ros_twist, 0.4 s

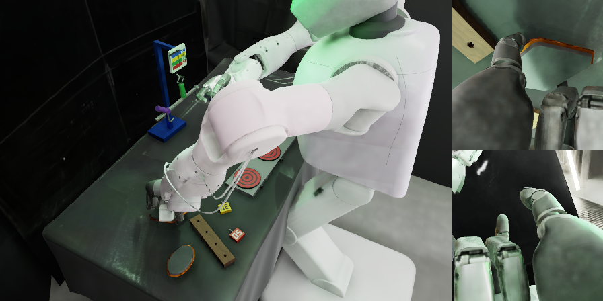R 429 75 256, -33 91 25, -61 -41 68, 31, tips -45 -76 199, -43 -115 198, -24 -79 95, -4 -82 90, 15 -87 80. L 418 398 39, 9 25 -96, 94 -34 0, 69, tips -55 59 198, -55 144 198, -25 78 98, -4 80 93, 15 85 83. Camera -16 879 870, 32 -66 -68, -90 -43 -2

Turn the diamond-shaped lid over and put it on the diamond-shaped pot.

right_twist: {linear: {x: 0.000, y: 0.000, z: 0.000}, angular: {x: 0.00, y: 0.00, z: 0.00}}
right_gripper: {position: 0.034}
right_thumb: {thumb_x: 0.000, thumb_y: 0.000, thumb_z: 0.000}
right_index: {index_x: 0.000, index_y: 0.000, index_z: 0.000}
right_middle: {middle_x: 0.000, middle_y: 0.000, middle_z: 0.000}
right_ring: {ring_x: 0.000, ring_y: 0.000, ring_z: 0.000}
right_little: {little_x: 0.000, little_y: 0.000, little_z: 0.000}
left_twist: {linear: {x: 0.008, y: -0.012, z: 0.040}, angular: {x: -0.14, y: 0.00, z: 0.04}}
left_gripper: {position: 0.025}
left_thumb: {thumb_x: 0.000, thumb_y: 0.000, thumb_z: 0.000}
left_index: {index_x: 0.000, index_y: 0.000, index_z: 0.000}
left_middle: {middle_x: 0.000, middle_y: 0.000, middle_z: 0.000}
left_ring: {ring_x: 0.000, ring_y: 0.000, ring_z: 0.000}
left_little: {little_x: 0.000, little_y: 0.000, little_z: 0.000}
